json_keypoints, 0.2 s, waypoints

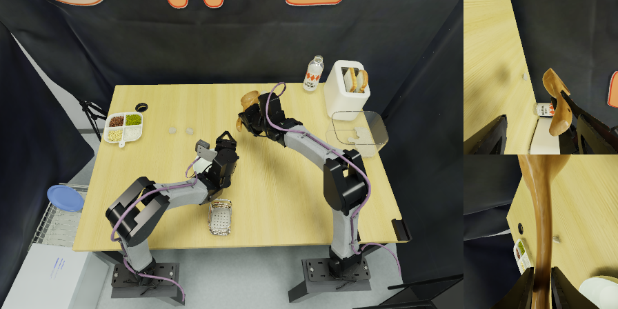R 508 -18 198, 65 54 -53, -34 -42 -84, 12. L 406 44 197, 98 -7 -20, 19 -16 97, 51. Camera -161 42 1002, 53 -2 -85, -3 -100 1
{"right": {"points": [430.1, -83.3, 262.3, 513.6, -11.6, 211.8, 502.5, -25.2, 184.6]}, "left": {"points": [289.2, 52.9, 221.0, 413.1, 38.6, 231.0, 399.8, 50.0, 162.5]}}

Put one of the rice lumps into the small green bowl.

{"right": {"points": [461.6, -101.2, 258.2, 555.8, -50.9, 202.7, 557.9, -68.7, 193.8]}, "left": {"points": [351.5, 110.3, 231.5, 468.6, 74.9, 201.0, 447.6, 130.8, 152.5]}}
